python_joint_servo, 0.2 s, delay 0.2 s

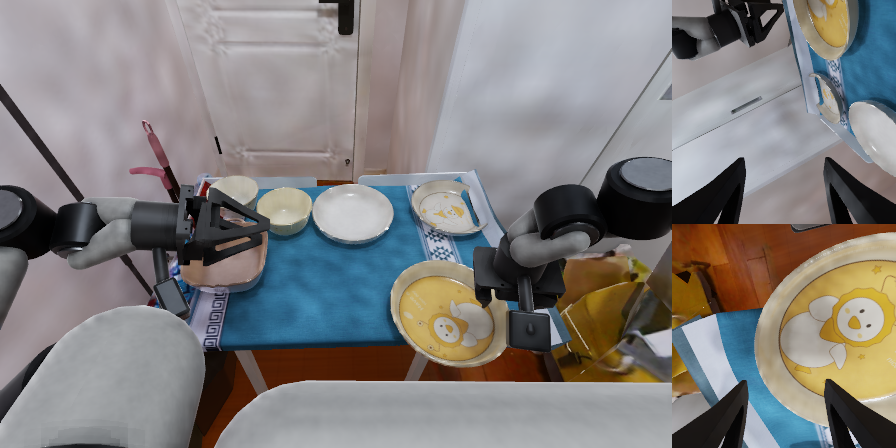R joints -24 85 -38 -148 -38 -26 -83, 326 -190 104, 1 -15 -99, 21 97 -15, 49. L joints 26 57 45 -134 -35 -79 -10, 351 163 233, 22 -92 -32, 29 37 -88, 49. Torso joints 560. Base. Camera 63 60 547, 69 0 -72, 1 -100 0
right.servo_j([-0.426, 1.491, -0.657, -2.589, -0.655, -0.459, -1.455])
right.gripper.move(0.049)
left.servo_j([0.446, 1.002, 0.780, -2.344, -0.616, -1.375, -0.182])
left.gripper.move(0.049)
torso.move(0.560)
base.move(0.000, 0.000, 0.000)

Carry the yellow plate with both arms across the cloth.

right.servo_j([-0.606, 1.659, -0.932, -2.602, -0.848, -0.376, -1.092])
right.gripper.move(0.033)
left.servo_j([0.291, 1.024, 0.364, -2.359, -0.757, -1.249, -0.226])
left.gripper.move(0.032)
